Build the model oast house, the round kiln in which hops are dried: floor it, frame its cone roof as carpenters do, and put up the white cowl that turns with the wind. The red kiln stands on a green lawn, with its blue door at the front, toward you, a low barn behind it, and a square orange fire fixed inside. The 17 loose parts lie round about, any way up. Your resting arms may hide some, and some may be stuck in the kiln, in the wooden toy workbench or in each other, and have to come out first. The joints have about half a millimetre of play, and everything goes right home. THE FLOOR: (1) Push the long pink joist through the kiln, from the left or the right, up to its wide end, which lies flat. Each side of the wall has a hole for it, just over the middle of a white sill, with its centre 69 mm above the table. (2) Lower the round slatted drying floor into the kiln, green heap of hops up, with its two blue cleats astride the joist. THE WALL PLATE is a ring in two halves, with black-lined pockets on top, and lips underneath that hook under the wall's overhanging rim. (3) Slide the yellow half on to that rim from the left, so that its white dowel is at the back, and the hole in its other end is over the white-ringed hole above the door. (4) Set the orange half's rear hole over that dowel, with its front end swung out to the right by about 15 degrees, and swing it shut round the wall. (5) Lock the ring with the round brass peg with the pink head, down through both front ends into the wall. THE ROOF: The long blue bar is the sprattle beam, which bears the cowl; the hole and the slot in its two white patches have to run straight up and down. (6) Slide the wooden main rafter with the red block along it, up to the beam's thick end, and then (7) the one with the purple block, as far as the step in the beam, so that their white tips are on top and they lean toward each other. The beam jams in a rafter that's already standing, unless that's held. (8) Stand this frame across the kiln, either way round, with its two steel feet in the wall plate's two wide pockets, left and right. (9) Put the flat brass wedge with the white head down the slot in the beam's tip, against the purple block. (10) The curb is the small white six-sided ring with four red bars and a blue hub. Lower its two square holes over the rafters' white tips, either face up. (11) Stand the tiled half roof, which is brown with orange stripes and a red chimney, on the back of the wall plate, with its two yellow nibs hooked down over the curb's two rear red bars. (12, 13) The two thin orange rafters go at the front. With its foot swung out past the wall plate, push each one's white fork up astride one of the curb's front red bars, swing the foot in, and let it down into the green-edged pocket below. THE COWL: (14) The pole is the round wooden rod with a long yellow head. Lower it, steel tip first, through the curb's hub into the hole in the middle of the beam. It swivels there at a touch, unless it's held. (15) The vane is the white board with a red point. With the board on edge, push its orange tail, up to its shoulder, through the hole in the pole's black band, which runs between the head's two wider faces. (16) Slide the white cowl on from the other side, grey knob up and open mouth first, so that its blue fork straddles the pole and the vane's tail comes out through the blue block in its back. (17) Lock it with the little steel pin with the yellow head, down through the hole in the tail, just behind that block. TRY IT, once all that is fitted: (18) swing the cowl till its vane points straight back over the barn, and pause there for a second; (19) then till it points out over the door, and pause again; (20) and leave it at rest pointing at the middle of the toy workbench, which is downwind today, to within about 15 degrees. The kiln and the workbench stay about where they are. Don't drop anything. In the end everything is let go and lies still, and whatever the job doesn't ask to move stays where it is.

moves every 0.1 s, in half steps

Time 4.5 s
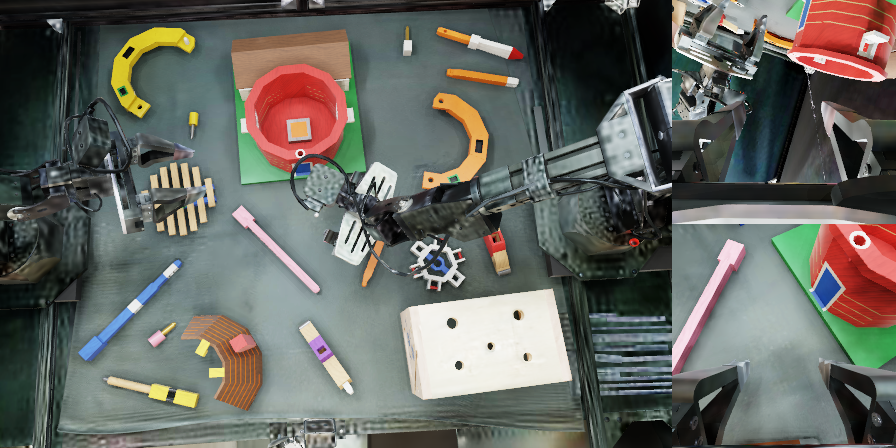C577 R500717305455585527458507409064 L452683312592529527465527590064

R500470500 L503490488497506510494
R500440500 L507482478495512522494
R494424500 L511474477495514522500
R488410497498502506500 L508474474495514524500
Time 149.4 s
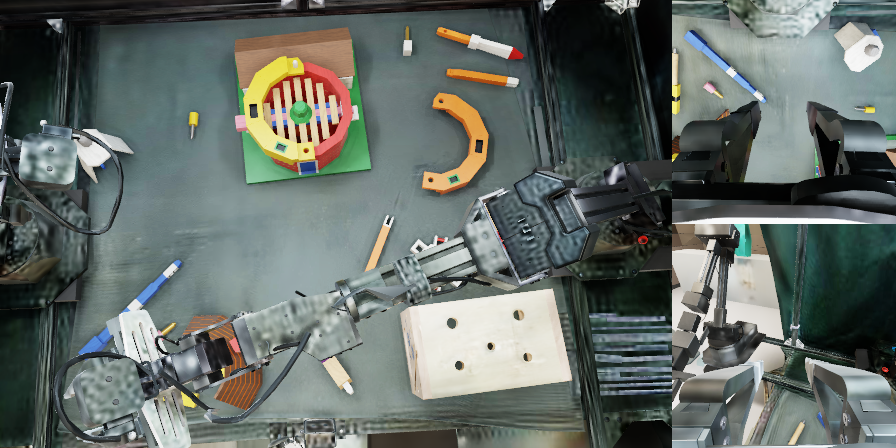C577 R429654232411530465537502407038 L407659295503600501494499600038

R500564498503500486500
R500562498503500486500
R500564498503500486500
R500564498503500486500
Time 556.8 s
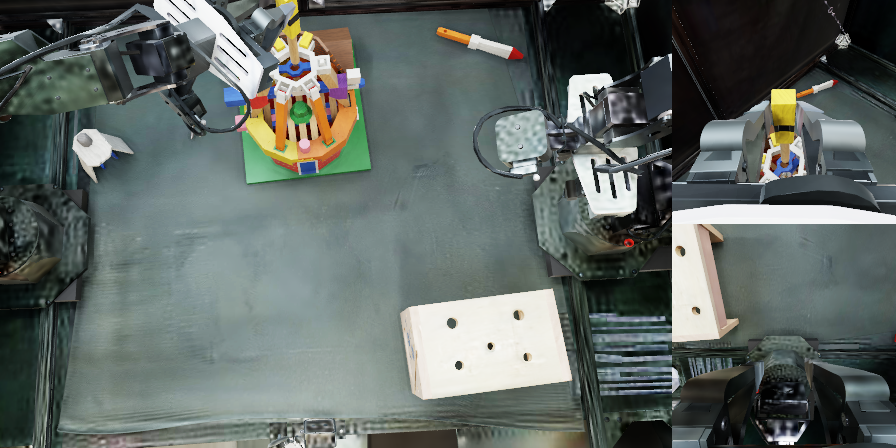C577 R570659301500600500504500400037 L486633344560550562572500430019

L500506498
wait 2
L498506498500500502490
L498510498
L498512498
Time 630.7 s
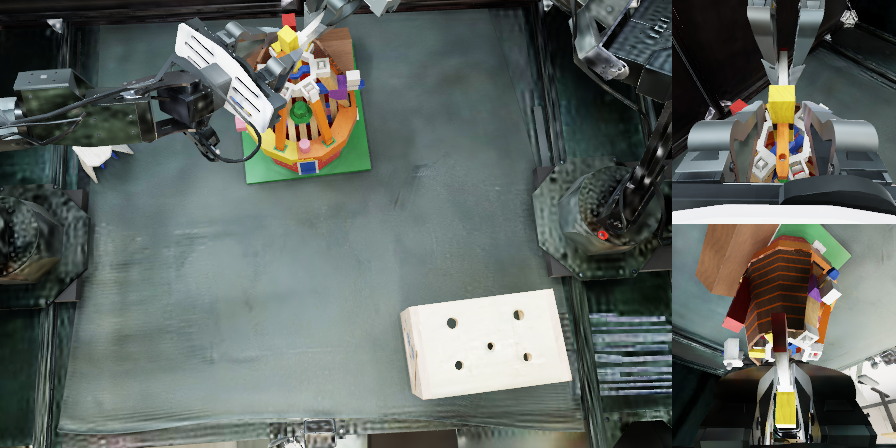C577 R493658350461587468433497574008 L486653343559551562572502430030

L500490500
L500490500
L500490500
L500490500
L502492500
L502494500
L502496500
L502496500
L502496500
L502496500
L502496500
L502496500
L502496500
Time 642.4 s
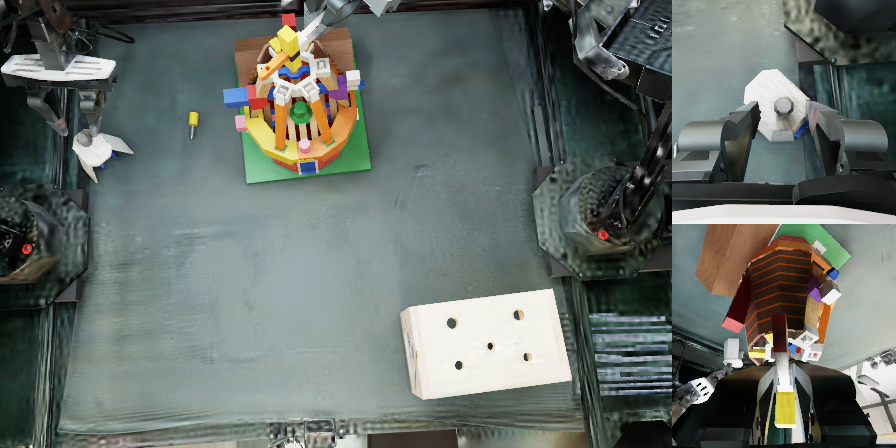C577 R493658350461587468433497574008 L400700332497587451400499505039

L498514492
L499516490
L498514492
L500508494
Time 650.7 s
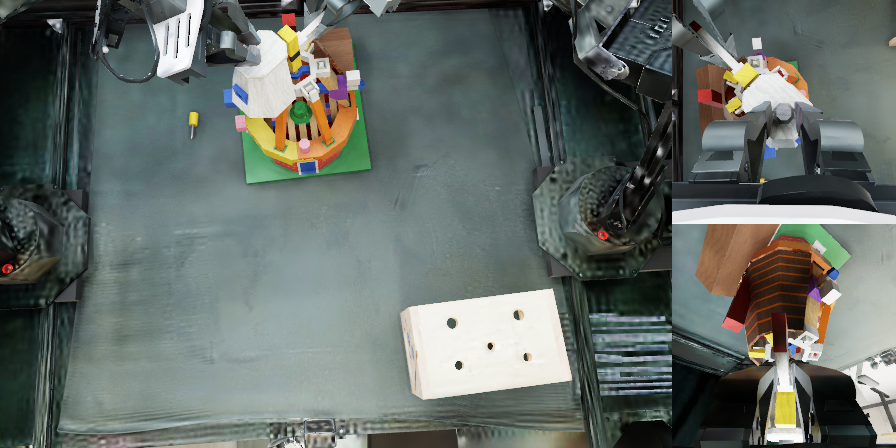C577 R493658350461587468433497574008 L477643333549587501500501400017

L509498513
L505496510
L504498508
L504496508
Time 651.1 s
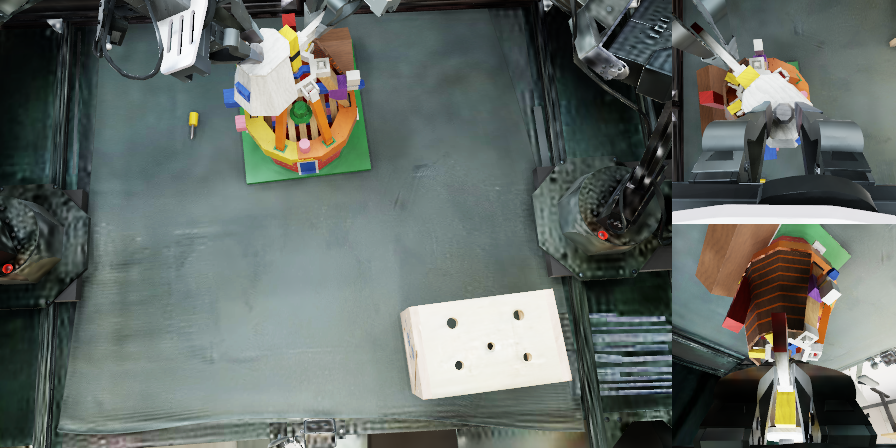C577 R493658350461587468433497574008 L478643334549587501500501400017

L504496508
L504498508
L504496508
L504496508
L502496508
L502498508
L502496508
L502496508
L502498508
L502498508
L502496508
L502496508
L502498508
L502496508
L504496506498500494490
L504496504496500492490
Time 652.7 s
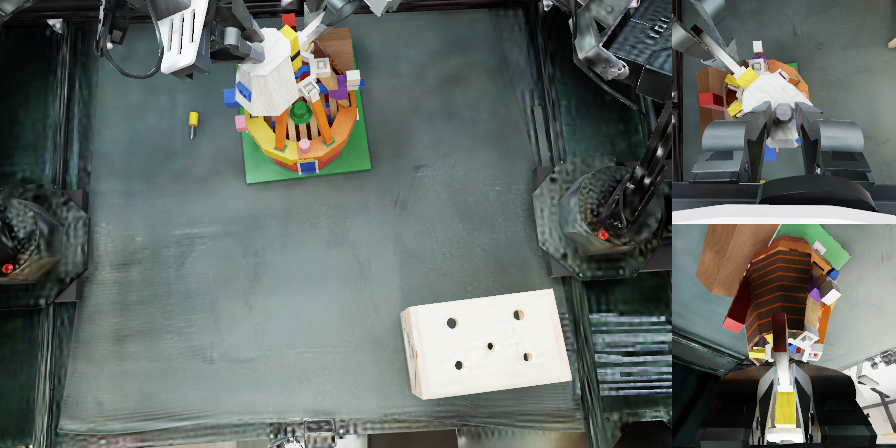C577 R493658350461587468433497574008 L478643334550586500500500400017

L502498506498500494490
L498500504
L496502504
L498502502
L498502502
L496500504
L496500504
L496500504
L496500504
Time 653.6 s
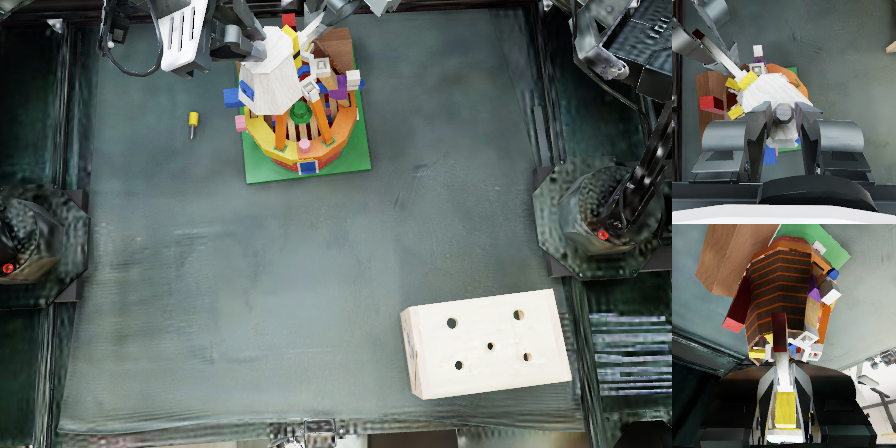C577 R493658350461587468433497574008 L479643334552586499500499400017

hold
L498502504
hold
hold
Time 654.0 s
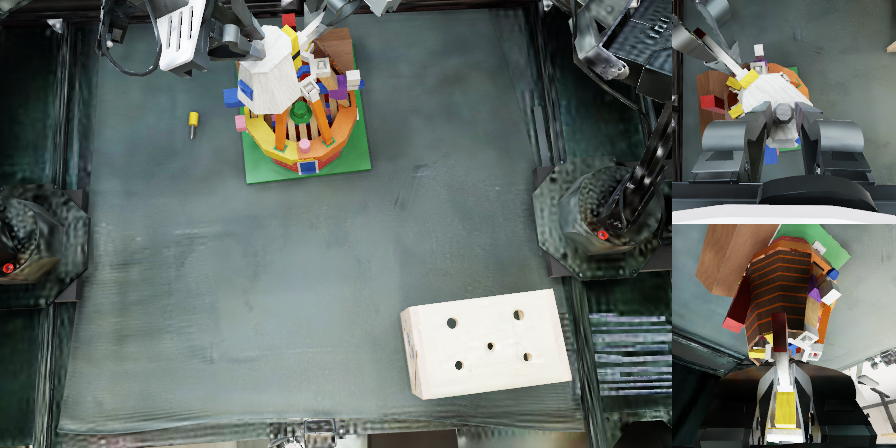C577 R493658350461587468433497574008 L478643335552586500500500400017

hold
L504498504
L508498508
L511500511
L511498511
L511498511
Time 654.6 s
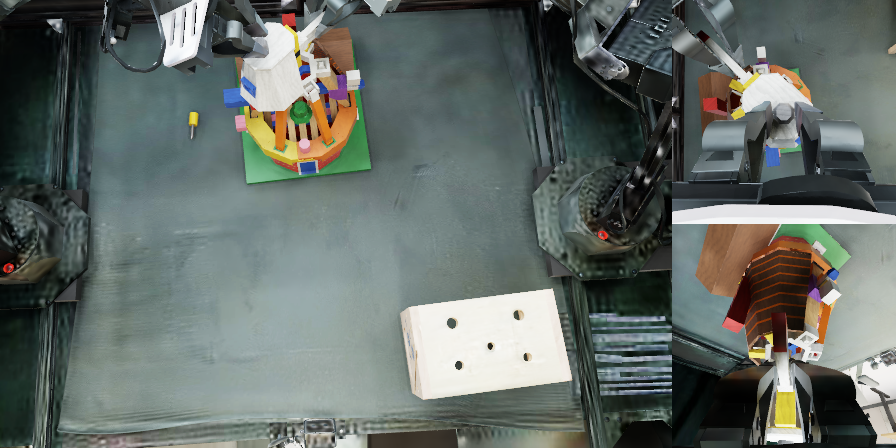C577 R493658350461587468433497574008 L479643336552585500500499400017

L511500511
L509500511
L509500511
L509498511
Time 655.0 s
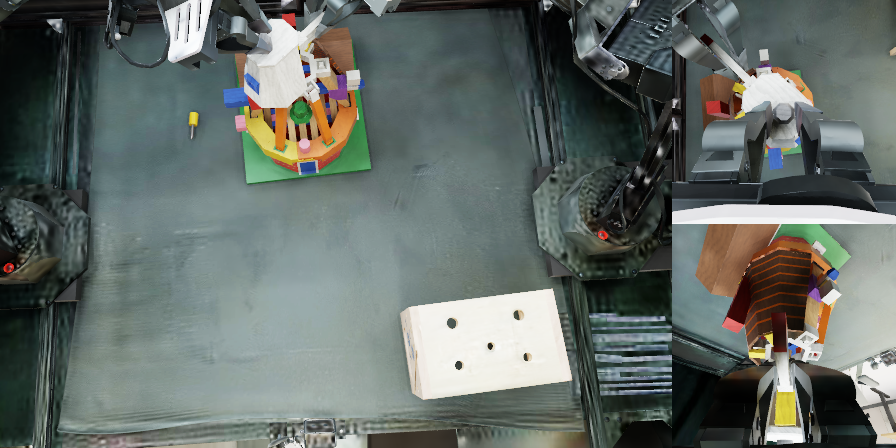C577 R493658350461587468433497574008 L480643337552585499500499400017

L511500511
L510498509
L506498504
L506500504
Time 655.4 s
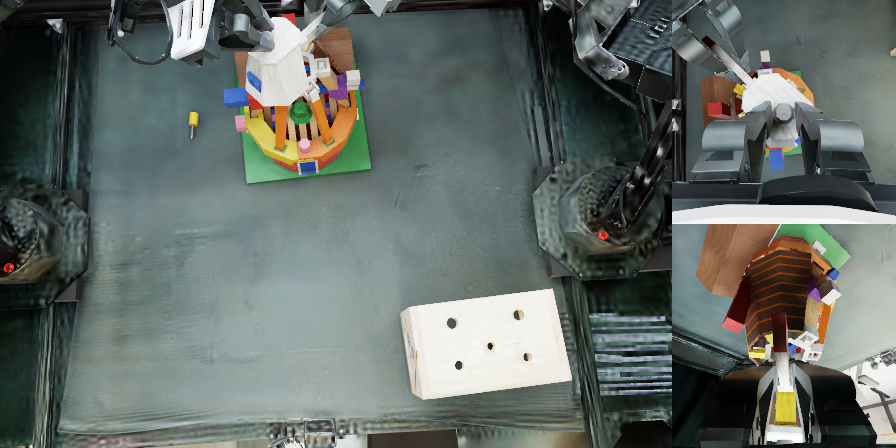C577 R493658350461587468433497574008 L481643337552586499500499400017

L504500504
L504500504
L504500504
L504498504
L504500504
L504500504
L504500504
L504500506
L504500504
L504500502
L502500502
L502500502
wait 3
L504500504502498500490
L508500508
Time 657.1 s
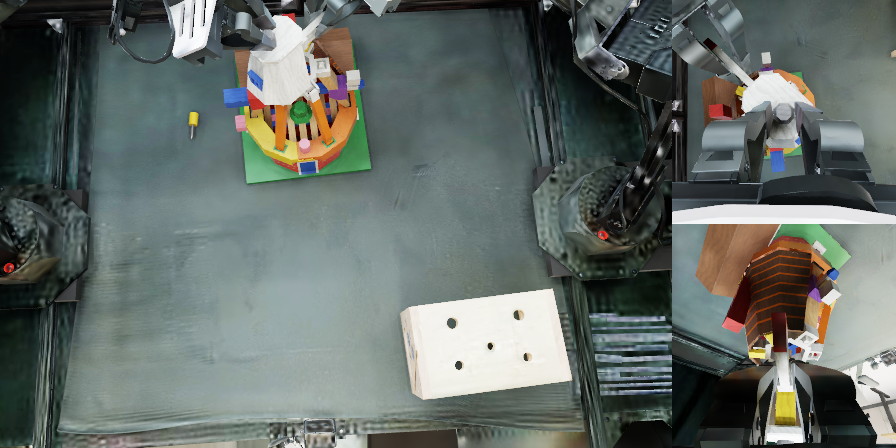C577 R493658350461587468433497574008 L482642338552585499500500400017

L507502510
L509502511
L510500509
L509500511502500500490
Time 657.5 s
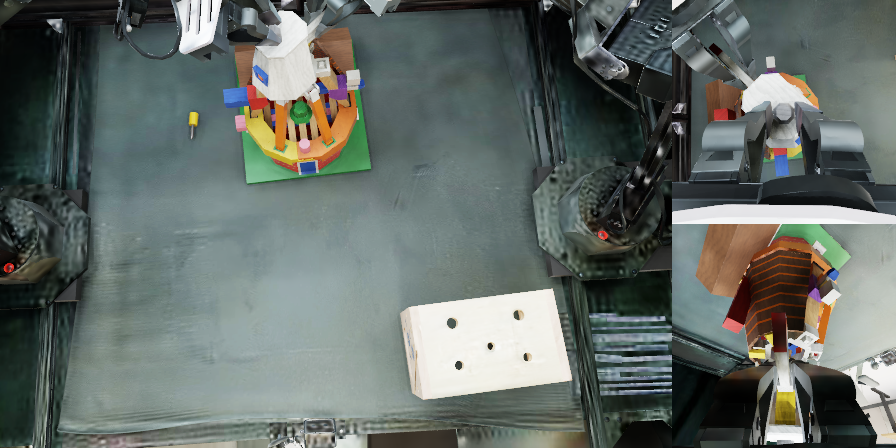C577 R493658350461587468433497574008 L483642339552585500500500400017

L509502513
L509502513
L509502513
L507500512
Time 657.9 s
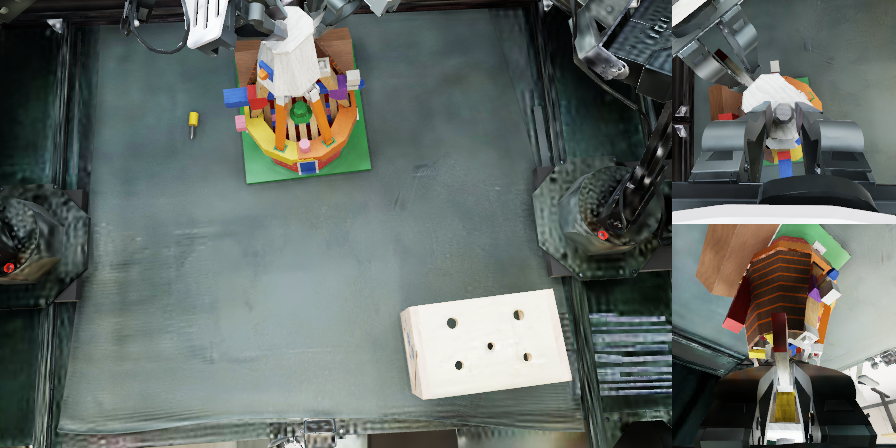C577 R493658350461587468433497574008 L485642341552585501500501400018

L505502512
L505502512
R498500498 L505502512
R496500496 L505502512
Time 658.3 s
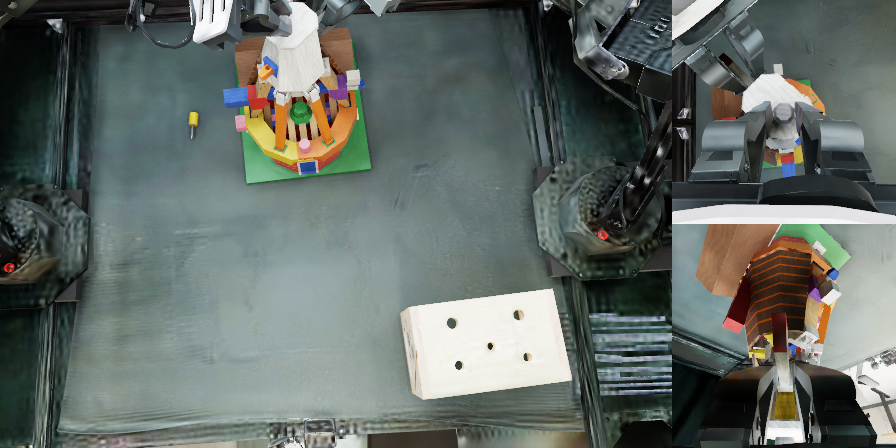C577 R493658350461587468433497574008 L486642342552585500500500400018

R496500496 L501500510
R498500496 L500502508
R498500498 L496500506
R500498500 L494500504
L494500504
L494500504
L494500504
L494500504
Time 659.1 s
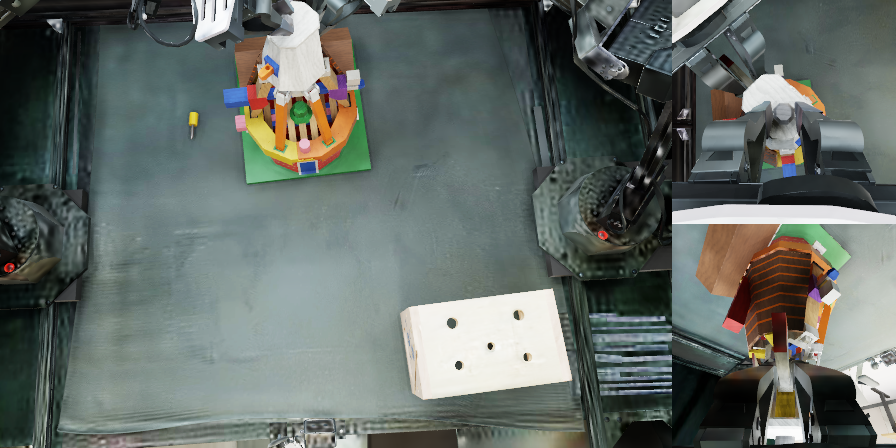C577 R493658350461587468433497574008 L487642343552585500500500400017

L496500506
L496500506
L496502504
L496500504
L496500504
L496500506
L496502504
L496500506
L496500504
L496502506
L498502504
L496498504
L496500504
L496502504
L498502504
L496500504
R500500500500500500514 L498500502
R500500500500500500505 L500500502500500500490
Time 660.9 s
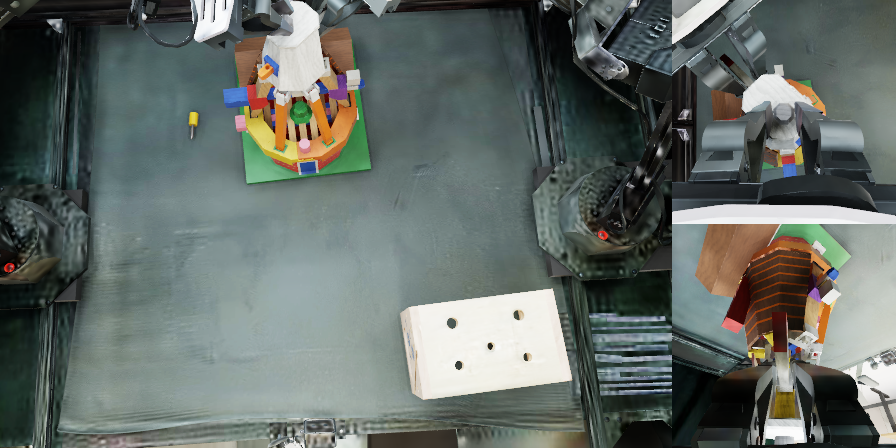C577 R493659350462587468432497574013 L486642343552585501500501400017

L500500500500500500514
R504500508 L500498498500500498512
R505500512 L500500500500500500510
R505500512 L500498494
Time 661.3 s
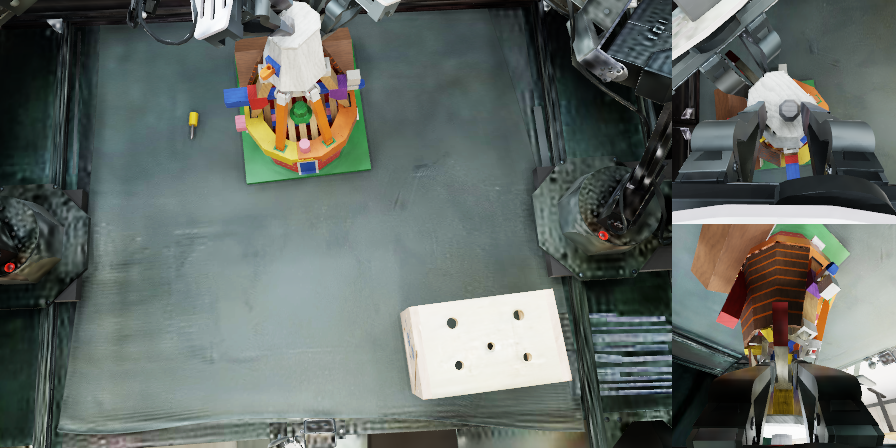C577 R492659348462587467432498573013 L486643344553585501501501400028

R505500512 L502498492
R505500512 L502496492
R507498512 L502496492
R507498514 L502496492
R505498510 L502496492
R505498510 L502496492
R505498510 L502496492
R505498510 L502498494
R505498510 L502498494
R505500510 L504496494
R505498510 L504496494
R505498510 L502498494
R505498510 L502498494
R505498510 L502496494
R505498510 L504496494
R505498510 L504496494
R505500510 L502498494
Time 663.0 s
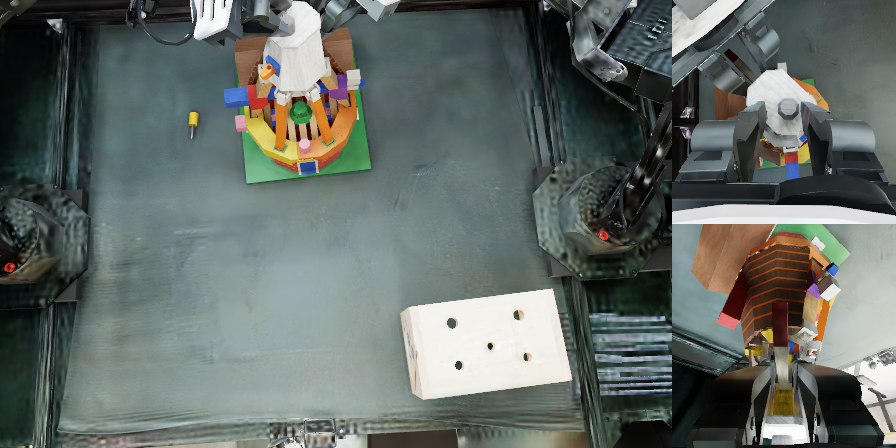C577 R492659349462587467432498573013 L486643344552585501501501400028

R506498508 L502498494
R504500506 L504496494
R504500506 L504496494
R504500506 L502498494
R504498506 L502498494
R504500506 L504496494
R504500506 L502496494
R502500504 L502498494
R502500504 L502498494
R504498504 L502498494
R502500504 L504496494
R502500504 L494480494
R502500504 L484468493
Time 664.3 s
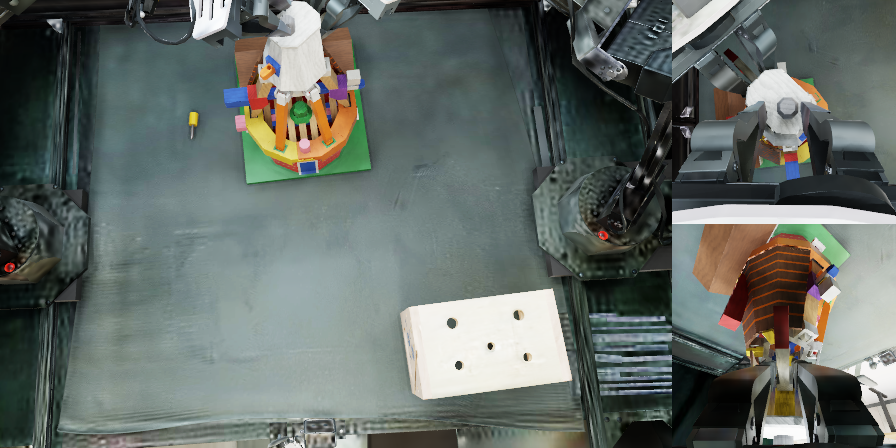C577 R492659349462587468432498573013 L485642343552586501500501400028

R504498504 L464452494502504500500
R502500504 L448448495504508502500
R502500504 L434480496510516507500
R502500504 L430514494513526511500
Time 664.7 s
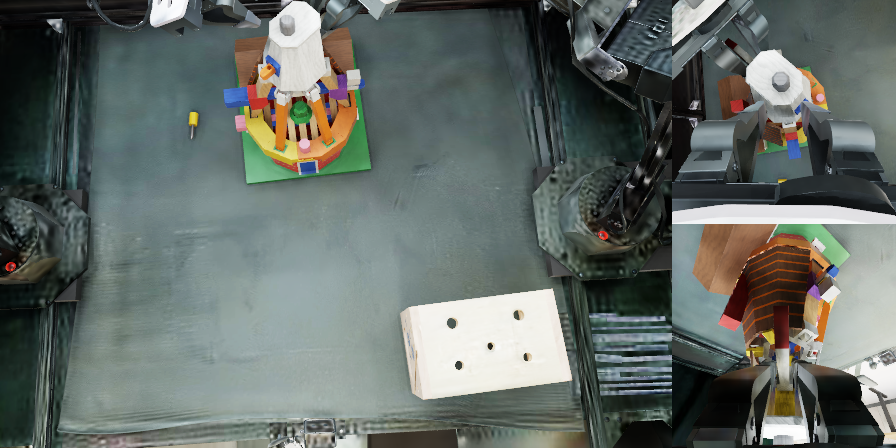C577 R492659349462587468432498573013 L477636342550587501492505400028

R504498504 L446530493511522511500
R504500502500506500500 L448546495509522513500
R504500500500510500500 L444556493509526515500
R504498498500510500500 L452552497507522512500
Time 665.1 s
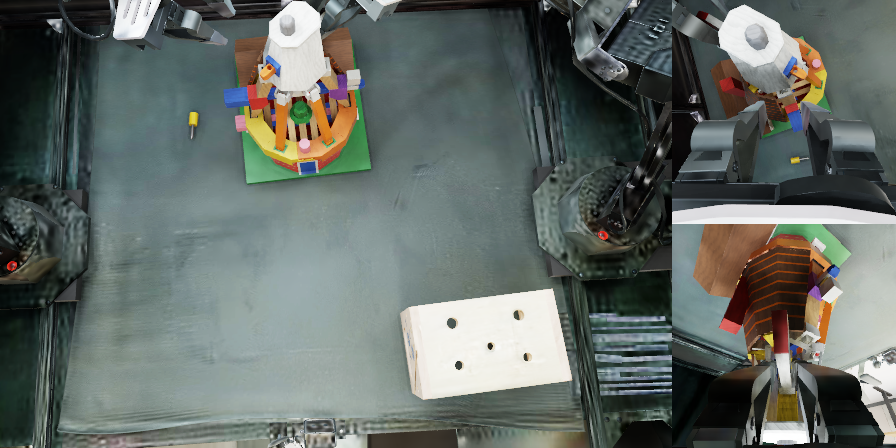C577 R492660350461587468434498576013 L467643340544590499475511404028

R506492496502512502500 L454556499507522512505
R508492494502514502500 L452566499509526515505
R506490492502512502500 L458560500507524512500
R507492488500516500500 L460562500507524512500
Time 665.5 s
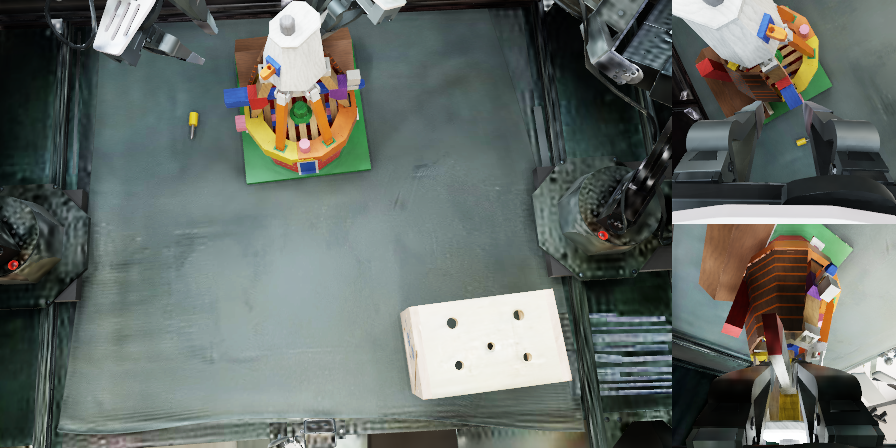C577 R493659350458586472441498581013 L460651340538593498459514410032

R507494488500520500500 L458572502505528514500
R507494486502516502500 L464564502505524512500
R507494484502516502500 L462566504503524512500
R507494484502520500500 L460572504503530514500
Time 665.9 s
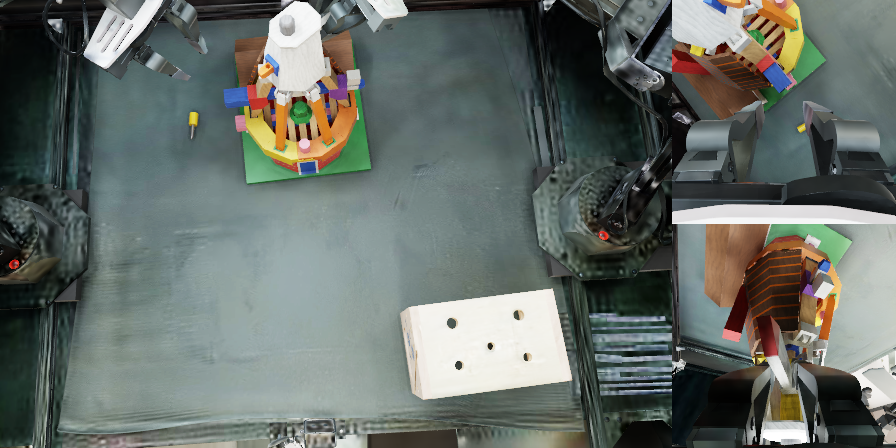C577 R494659349455586477451498587013 L453662340531595495443515419032

R505494486500516500500 L466562504503524512500
R505496484502516502500 L466566506501526512505
R507498484500520500500 L464576506501532512505
R505496486500516500500 L472564504501524512500
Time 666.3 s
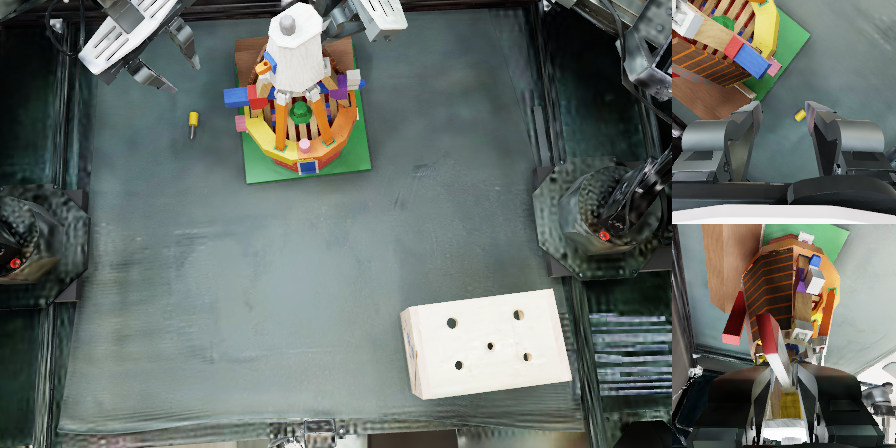C577 R494659348453586483462498593013 L448671340525597493429513431036

R505496484502516500500 L471566508499526512500
R505498484502522500500 L467574510499534514500
R505498480502524500500 L465582514497540514500
R505498482502526500500 L467582518497542514500
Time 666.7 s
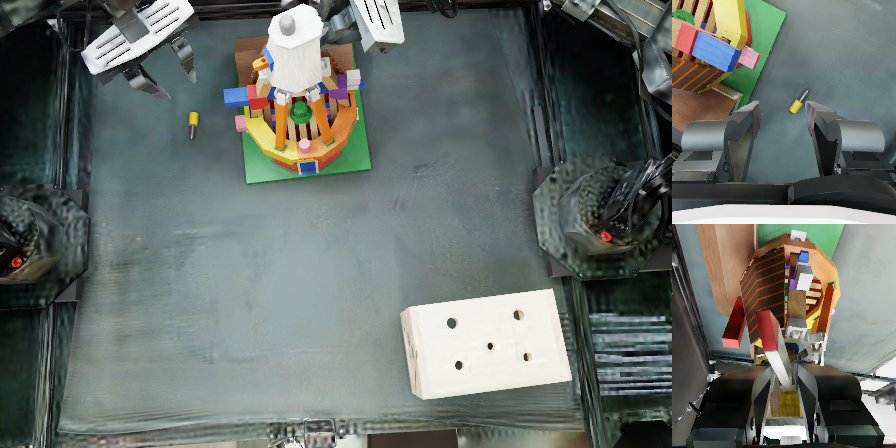C577 R495659347451586490476498597013 L443682342517598489414509449036

R505498484502526500500 L471580520495542512500
R503500482500526500500 L473576522493542512500
R503500484502524500500 L476572527493542510500
R503500484502524500500 L478568529491542510500
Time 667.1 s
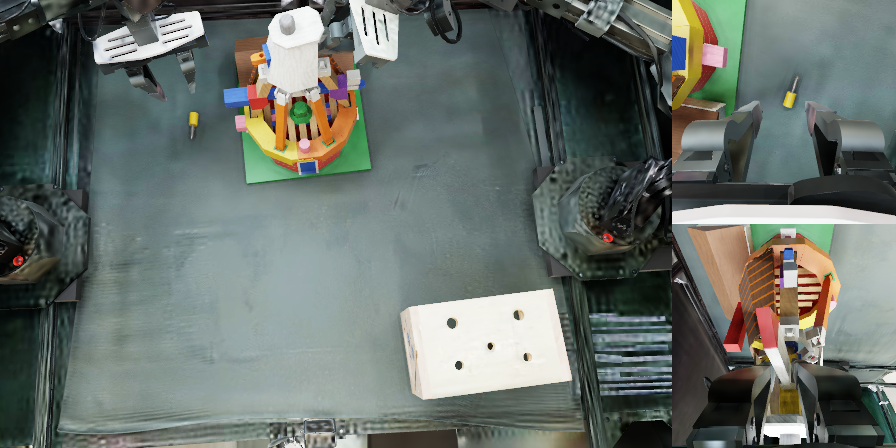C577 R495658345450586497491498600013 L439693346509598483404504472036

R505502484502524500500 L484564537492542508500
R503502484502524500500 L491556544492540506500
R503502488502514500500 L494536530494526504500
R503502488502508500500 L497534518496516502500
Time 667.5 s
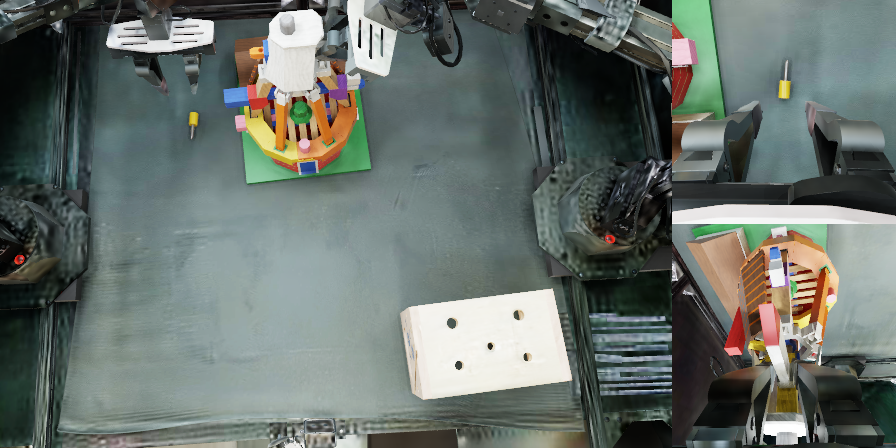C577 R495658343449586505506498600013 L437703351501597476400500496036

R503504490500508498500 L499536514496514502500
R503502490500508498500 L499538512496512502500
R503502490500506498500 L500534508498506502500
R502502492502504500500 L498528502
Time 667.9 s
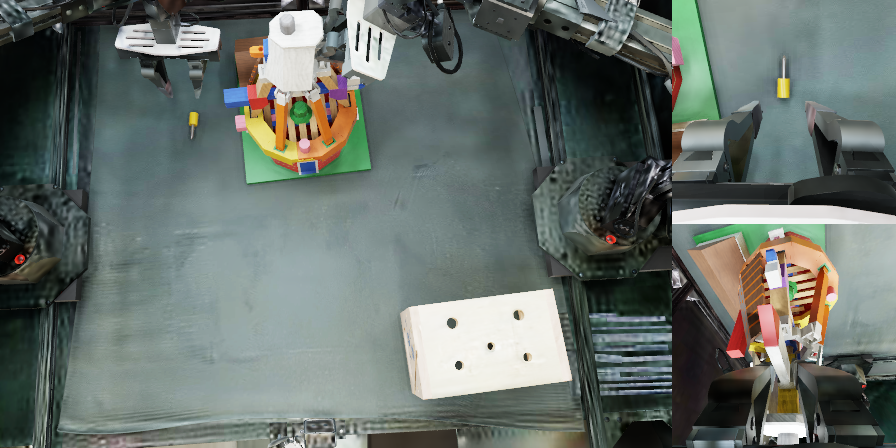C577 R495658343450586507511498599013 L438708353499597475400500502036

R502502492502504500500 L498524498
R502502492 L496522494
R503502490500504500500 L494524492
R503504490 L495524490
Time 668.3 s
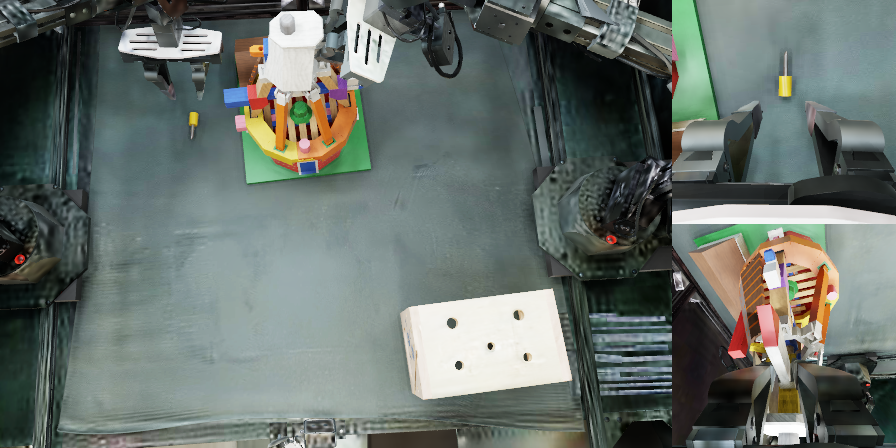C577 R495658343450586509514498599013 L438711353500597475400500502036

R502502492 L497520490
R500502492500506498500 L496514492
R503502490500512498500 L496510492
R501502488502508498500 L496508492
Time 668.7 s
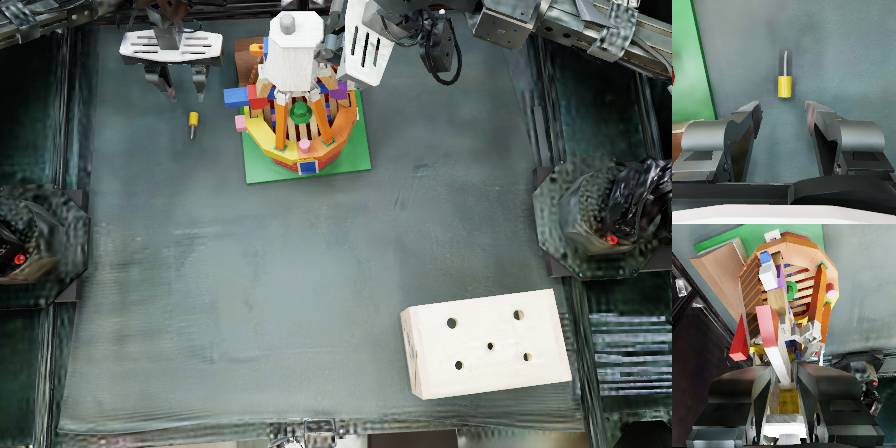C577 R495658343451586511520498598013 L438712353500597476400500502036

R501500490 L496508492
R502502494 L496506492
R502500496 L496506492
R502502494 L496506492
R502502494 L496506492
R502502494 L496506492
R502502494 L496506492
R502502494 L496506492
R502502496 L496506492
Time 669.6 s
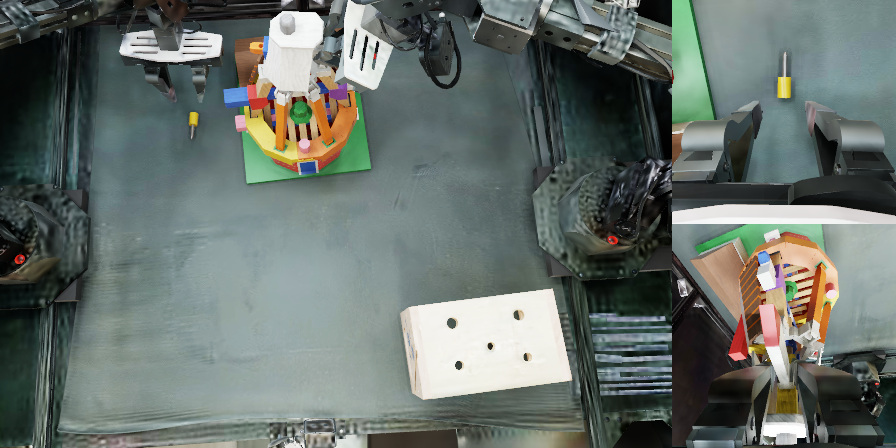C577 R495658342451586512520497598013 L437712353500597475400500502036

R502500494 L498506492
R502500496 L498504496
R500502496 L498504496
L498504496
R500504496
R500502496
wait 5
